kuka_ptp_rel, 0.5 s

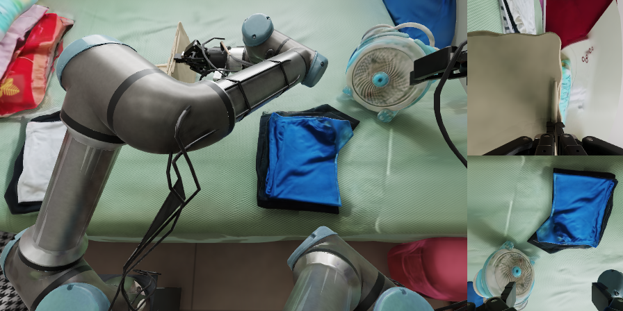R joints 46 -128 112 -94 -71 -40, 368 -337 465, 46 1 -89, 0 100 1, 88. L joints 50 -40 62 -40 -28 -77, 694 185 212, 22 97 -14, -2 15 99, 5. Camera 60 -10 802, 44 3 -90, 1 -100 -3

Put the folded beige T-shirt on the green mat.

L: PTP_REL {A1 -1.84, A2 9.70, A3 -12.74, A4 20.37, A5 -1.60, A6 -13.61}
L: GRIP(0.1)
